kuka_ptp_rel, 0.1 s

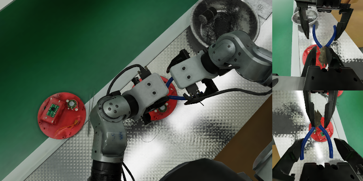R joints -6 -62 -4 -21 7 26 70, 222 -206 92, 22 48 -85, 95 -29 8, 82. L joints -56 -2 -36 19 11 29 -65, 233 -163 95, -17 -81 -56, -97 25 -6, 23. Camera 126 24 729, 23 -22 -95, -68 -73 0

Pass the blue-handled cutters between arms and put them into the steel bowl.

R: GRIP(41.3)
L: PTP_REL {A1 -0.02, A2 -0.03, A3 -0.01, A4 0.06, A5 0.01, A6 0.01, A7 0.00}
L: GRIP(0.0)
